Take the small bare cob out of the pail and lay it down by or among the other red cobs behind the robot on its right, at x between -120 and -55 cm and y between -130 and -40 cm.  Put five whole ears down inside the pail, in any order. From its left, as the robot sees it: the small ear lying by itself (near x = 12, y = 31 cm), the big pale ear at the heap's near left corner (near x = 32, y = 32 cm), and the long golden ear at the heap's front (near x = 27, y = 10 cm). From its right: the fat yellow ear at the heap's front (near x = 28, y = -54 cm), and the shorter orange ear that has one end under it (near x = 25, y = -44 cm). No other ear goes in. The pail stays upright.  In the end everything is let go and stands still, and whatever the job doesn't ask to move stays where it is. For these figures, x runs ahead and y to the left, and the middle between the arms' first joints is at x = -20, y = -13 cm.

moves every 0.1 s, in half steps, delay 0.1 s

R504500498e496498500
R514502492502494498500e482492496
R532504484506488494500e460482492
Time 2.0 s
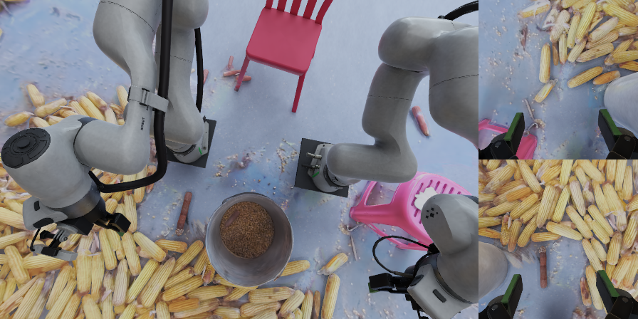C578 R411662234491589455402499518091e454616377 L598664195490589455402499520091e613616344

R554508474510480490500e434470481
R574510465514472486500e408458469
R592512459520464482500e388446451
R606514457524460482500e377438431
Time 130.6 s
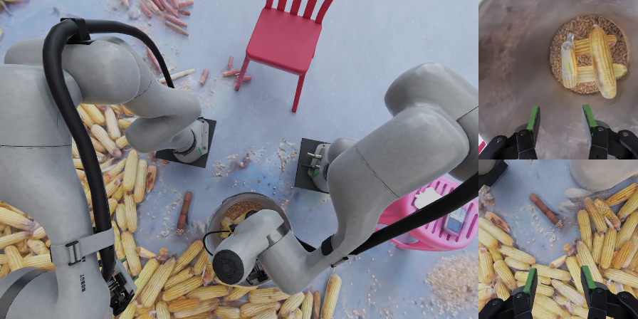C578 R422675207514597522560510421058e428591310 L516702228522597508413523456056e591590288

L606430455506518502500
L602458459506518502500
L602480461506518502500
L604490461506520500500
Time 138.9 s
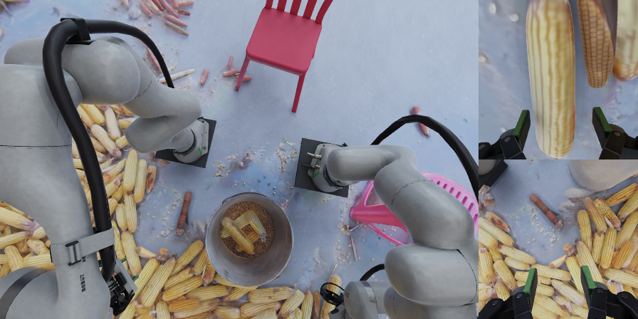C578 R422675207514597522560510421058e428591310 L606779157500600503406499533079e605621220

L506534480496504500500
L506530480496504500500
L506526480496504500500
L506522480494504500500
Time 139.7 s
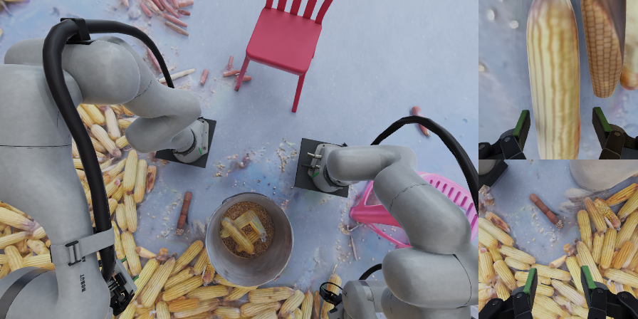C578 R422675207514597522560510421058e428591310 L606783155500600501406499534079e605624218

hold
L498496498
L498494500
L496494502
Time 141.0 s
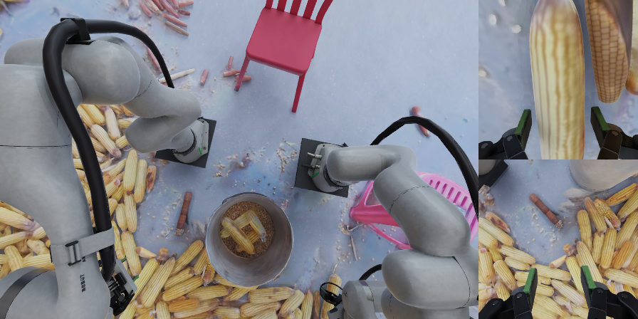C578 R422675207514597522560510421058e428591310 L607784154500600500406500535071e606626217

L500494504502498500460
L498496506502498500460
L500496506502498500460
L500466504502498500460
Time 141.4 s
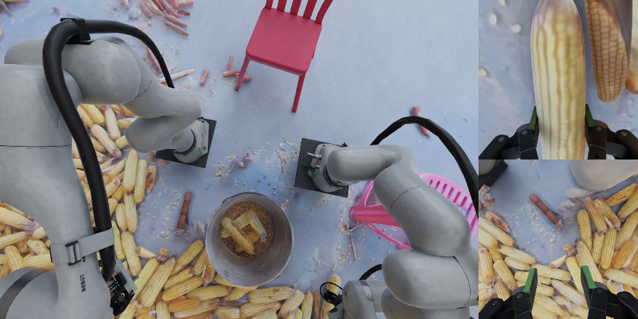C578 R422675207514597522560510421058e428591310 L607784154500600500406500535054e606625217

L500438504502498500460
L500396502
L498364500
L498380502
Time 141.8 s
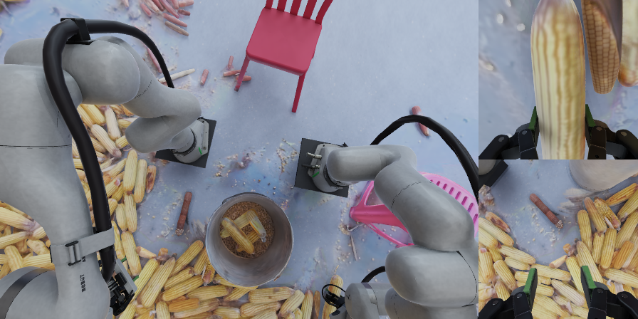C578 R422675207514597522560510421058e428591310 L607778154500600501406499535054e606621220

L498410504
L498450508
L496482508
L496496504
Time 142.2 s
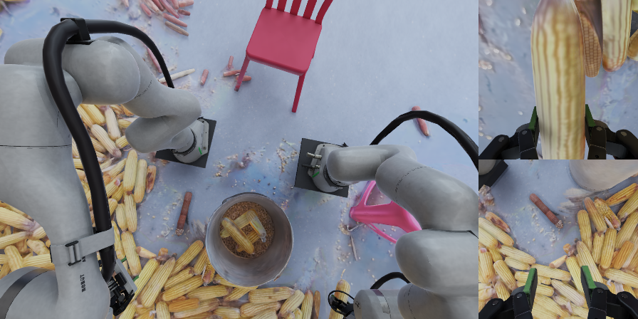C578 R422675207514597522560510421058e428591310 L607764154500600501406500535054e606612228

L496500498
L496498494
L496496490
L496496490
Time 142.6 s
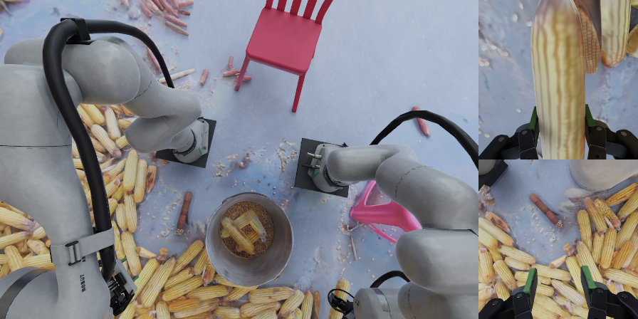C578 R422675207514597522560510421058e428591310 L607764155500600502406500535054e606612229

L498496490
L498496490
L500498492
L500500496
hold
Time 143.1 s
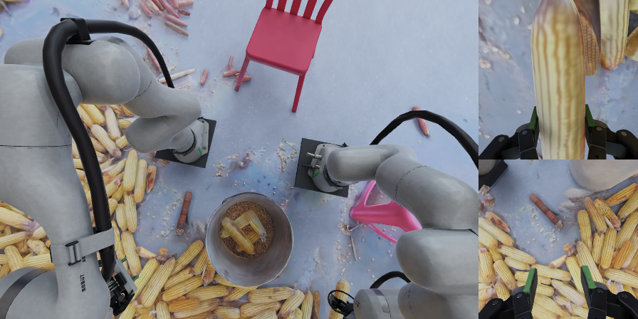C578 R422675207514597522560510421058e428591310 L607764154500600501406500534054e605611229

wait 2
L482478506
L466454512500502500490
L440416522
L420386533500504498490
L408366545
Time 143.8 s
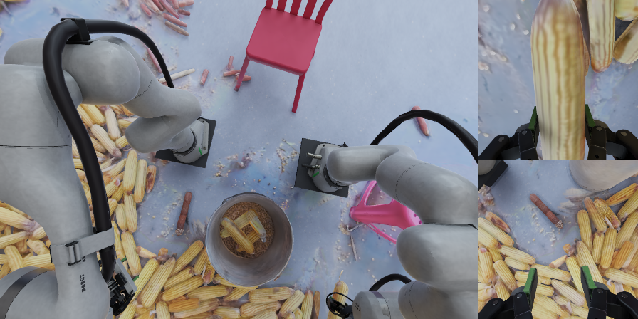C578 R422675207514597522560510421058e428591310 L602758154499600501406499535054e604608232

L404356553498504498490
L406356555
L410360557498504498490
L412364555
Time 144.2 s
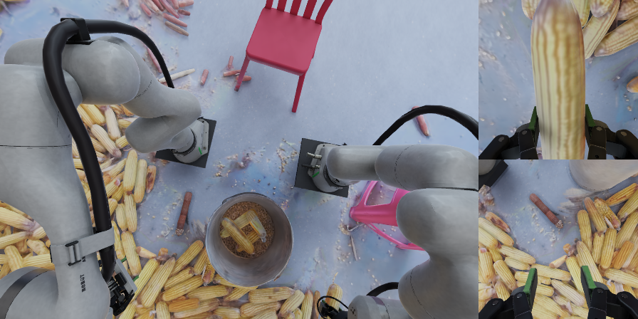C578 R422675207514597522560510421058e428591310 L587738158499600501407499537054e600599247

L412366553500504498490
L410368553498504500490
L408372553498506500490
L404378557498508500490
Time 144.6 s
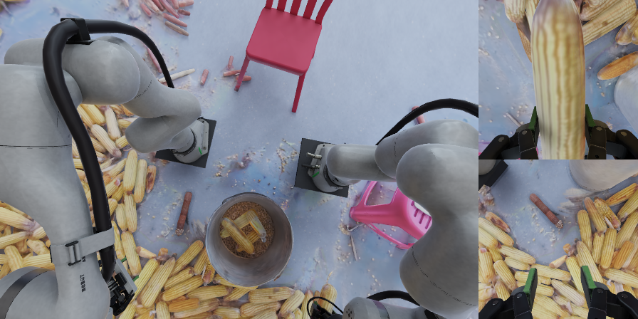C578 R422675207514597522560510421058e428591310 L573719164500600501408500539054e598593263

L400384561498510500490
L395392567496514502490
L391398571496518502490
L403418569496520502490
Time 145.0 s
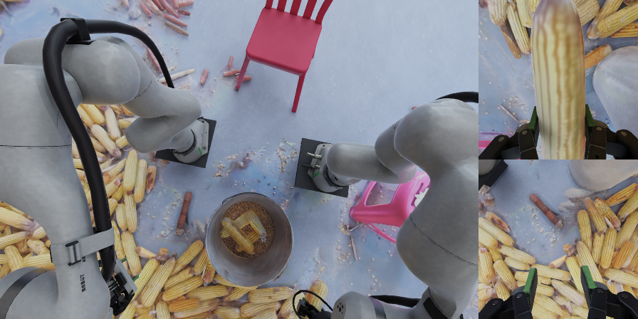C578 R422675207514597522560510421058e428591310 L560704172500600500410500544054e597590275

L415434565496520502490
L426448557496518502490
L432462557496518502490
L434468561496520502490
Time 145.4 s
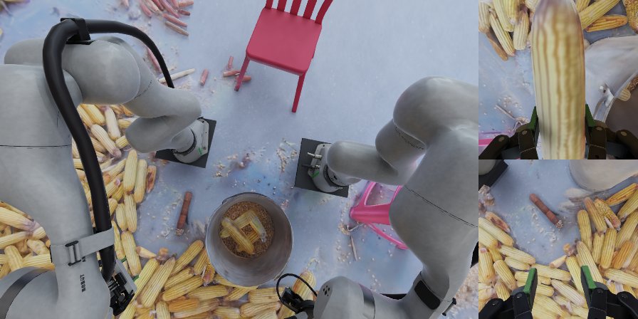C578 R422675207514597522560510421058e428591310 L546693183500600499416501553054e597590286

L434472563496522502490
L433478569496524504490
L433480571496526504490
L435484573494528504490
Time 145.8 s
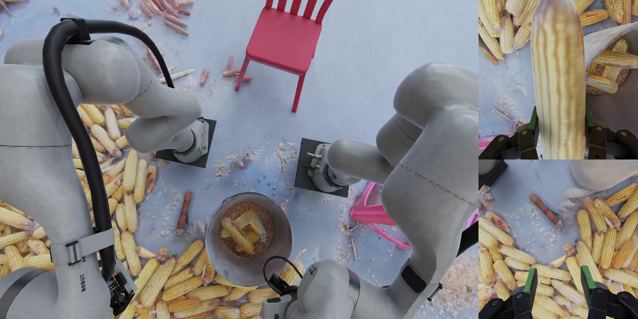C578 R422675207514597522560510421058e428591310 L535688193500600497422501563054e598590292

L437490574494530504490
L439494574494532504490
L439498574494532504490
L439512570494532506490
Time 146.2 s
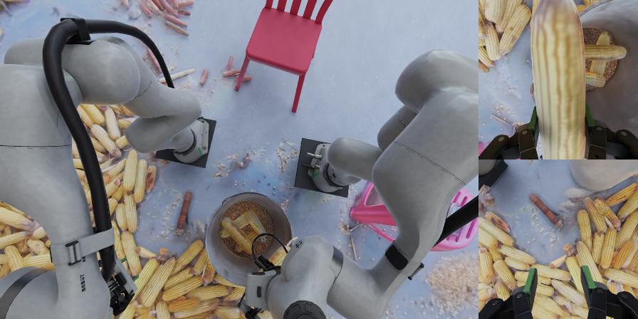C578 R422675207514597522560510421058e428591310 L525687205499600496431502572054e600590297

L439522568494532506490
L440532562494532508490
L444548552494528508490
L448562542494526508490
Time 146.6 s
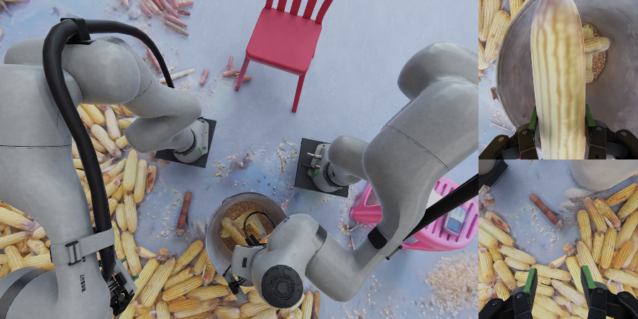C578 R422675207514597522560510421058e428591310 L517691217499600496441503581054e600591300

L452572534494524508490
L458584524496518508490
L462594514498516508490
L466598508498512508490
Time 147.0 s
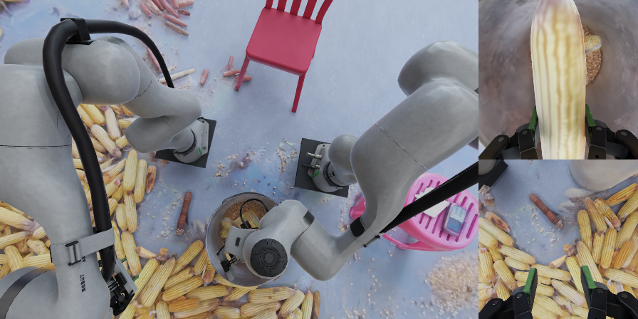C578 R422675207514597522560510421058e428591310 L513701223498600494449505586054e599591298

L472602502498510508490
L474602498498508506490
L478602494498506504490
L480602490496504504490
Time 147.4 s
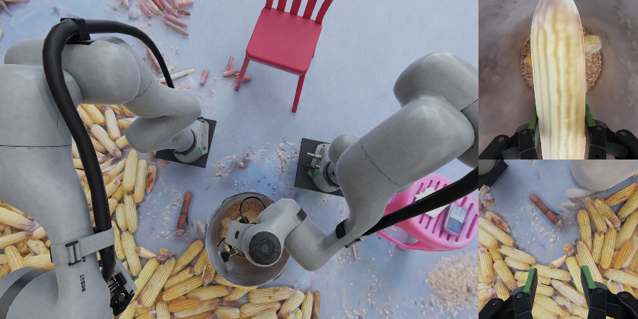C578 R422675207514597522560510421058e428591310 L512716225497600494451503587054e594590291

L480602488496502504490
L480604488496502506490
L478606492498502506490
L476602494500502506490
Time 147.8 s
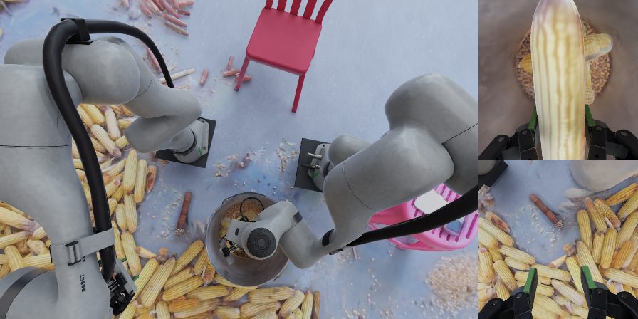C578 R422675207514597522560510421058e428591310 L512730225497600493452505588054e588591280

L476592496500500506490
L474578498500500508490
L474564496500500508490
L472552494500500508490
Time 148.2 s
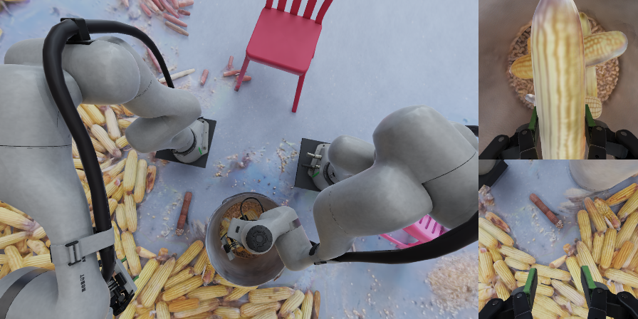C578 R422675207514597522560510421058e428591310 L513743225498600493452505588054e583594267

L470542494500502508490
L470534496498502506490
L470530500498502506490
L470528502498502506490
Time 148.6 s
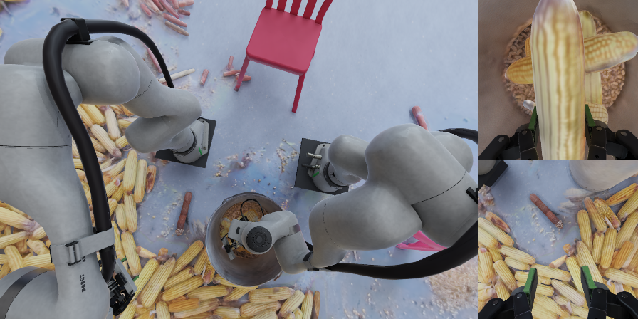C578 R422675207514597522560510421058e428591310 L513748224498600493452505588054e580596261

L470526502500502508490
L472526502500502508490
L476522500500502506490
L476518500498502506490
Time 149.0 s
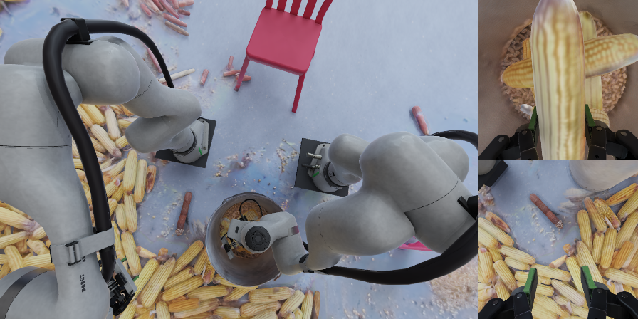C578 R422675207514597522560510421058e428591310 L512751224497600494452504587054e578598258

L476512502498502506490
L476508502498504506490
L476506502498504506490
L478506502498504506490
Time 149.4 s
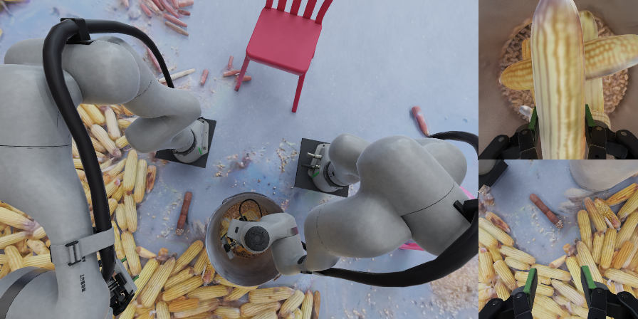C578 R422675207514597522560510421058e428591310 L512752224497600494452504587054e577598257

L482506502498502506490
L488506502
L494504502
hold
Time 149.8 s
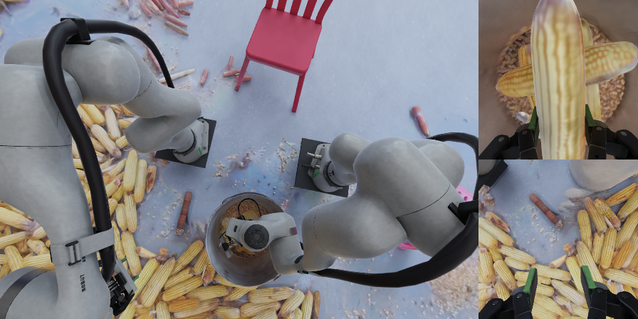C578 R422675207514597522560510421058e428591310 L509753224495600493453504588054e576599256

hold
hold
L500500500500500500514
L500500500500500500513
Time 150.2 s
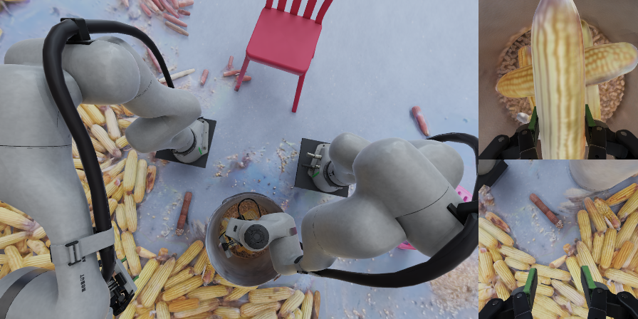C578 R422675207514597522560510421058e428591310 L509753224495600493453504588054e576599256

L500500500500500500513
L502500500502500500507
L506476502502500496500
L506452504504500494500
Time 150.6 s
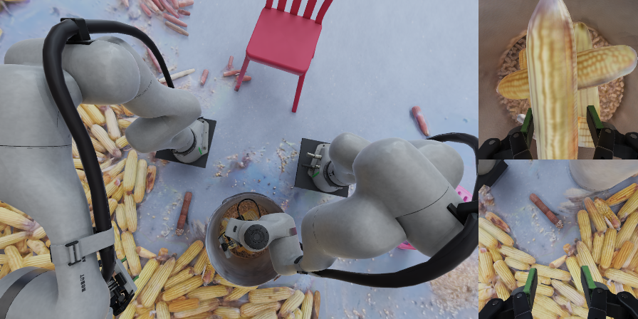C578 R422675207514597522560510421058e428591310 L508753224494600492453504588067e576599256

L508424502506500492500
L514402500504504490500
L520374500504504486500
L526354502504506484500
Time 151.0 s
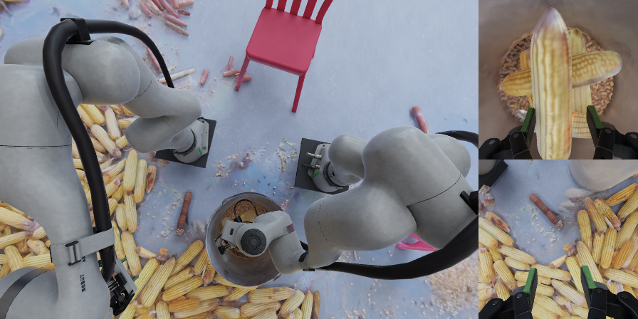C578 R422675207514597522560510421058e428591310 L506744224495600495451501587067e580596262

L526336504506506484500
L526326506506506484500
L526322508506506486500
L524324510508504488500
